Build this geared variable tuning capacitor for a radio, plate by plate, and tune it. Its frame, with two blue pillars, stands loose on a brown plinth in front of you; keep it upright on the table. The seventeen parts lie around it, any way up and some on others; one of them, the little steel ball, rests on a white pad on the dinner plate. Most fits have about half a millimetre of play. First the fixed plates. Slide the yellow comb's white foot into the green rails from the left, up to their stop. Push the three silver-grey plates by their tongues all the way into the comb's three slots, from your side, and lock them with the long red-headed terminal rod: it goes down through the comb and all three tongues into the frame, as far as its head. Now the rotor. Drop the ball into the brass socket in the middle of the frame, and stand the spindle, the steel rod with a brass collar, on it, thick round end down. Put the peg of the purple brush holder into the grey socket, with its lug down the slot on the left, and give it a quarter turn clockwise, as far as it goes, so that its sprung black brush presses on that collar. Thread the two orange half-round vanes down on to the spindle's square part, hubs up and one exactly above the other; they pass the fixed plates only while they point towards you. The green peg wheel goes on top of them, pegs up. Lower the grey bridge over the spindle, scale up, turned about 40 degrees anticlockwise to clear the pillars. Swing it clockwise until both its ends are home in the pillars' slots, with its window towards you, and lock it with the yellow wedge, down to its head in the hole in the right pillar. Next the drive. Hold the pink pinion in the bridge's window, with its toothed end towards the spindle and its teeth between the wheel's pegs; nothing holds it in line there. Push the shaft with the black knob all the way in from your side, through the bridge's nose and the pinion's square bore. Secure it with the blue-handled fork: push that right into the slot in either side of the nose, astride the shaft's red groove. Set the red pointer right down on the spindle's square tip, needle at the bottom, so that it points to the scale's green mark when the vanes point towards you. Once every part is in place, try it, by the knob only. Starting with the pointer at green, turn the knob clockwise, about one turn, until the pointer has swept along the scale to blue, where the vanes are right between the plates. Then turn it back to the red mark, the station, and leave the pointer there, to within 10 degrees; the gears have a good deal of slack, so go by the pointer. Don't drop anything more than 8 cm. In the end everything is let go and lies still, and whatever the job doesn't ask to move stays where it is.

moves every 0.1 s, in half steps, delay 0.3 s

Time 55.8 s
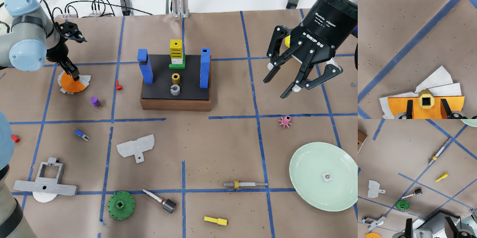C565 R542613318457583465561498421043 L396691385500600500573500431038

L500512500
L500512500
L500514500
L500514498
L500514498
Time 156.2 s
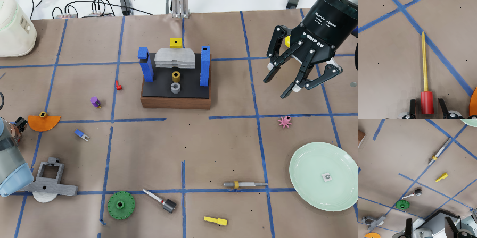C565 R542613318457583465561498421043 L355696327461589526554499584031

hold
L500500500500500500474
L500500500500500500474
L500498500500500500474
hold
L502498500500500500484
L502498500500500500489
L502488500500500500489
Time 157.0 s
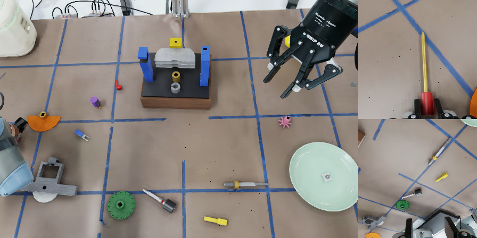C565 R542613318457583465561498421043 L354696327461589526554499584018

L500478500500500500489
L508450504500498496490
L514424506500496494490
L546408521498490482490
L575398534497484470490
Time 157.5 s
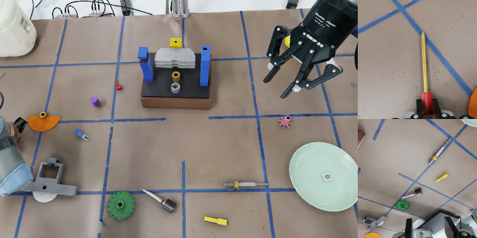C565 R542613318457583465561498421043 L355695327461589526554499584015

L605394548497480460490
L627394555497476452490
L641394561497472446490
L611418546497478458490
L615418548497476456490
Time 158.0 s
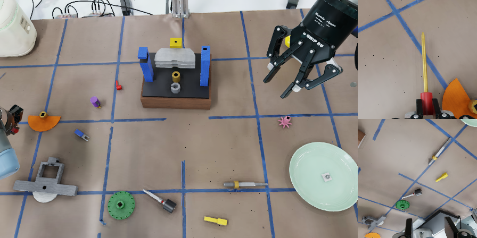C565 R542613318457583465561498421043 L362682331470593523549494587015

L619418550497476454490
L631410557497474450490
L641404563497472446490
L611424548497478458490
L615420550497478456490
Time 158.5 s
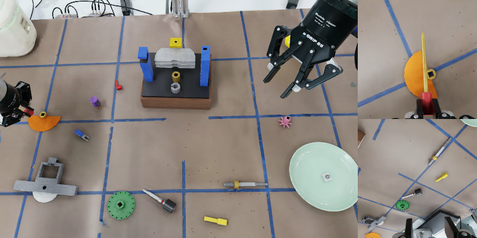C565 R542613318457583465561498421043 L381669339491598519535485593015

L617420552497478456490
L627412557497476452490
L613422552497478456490
L595436542497482462490
L563458529497488474490
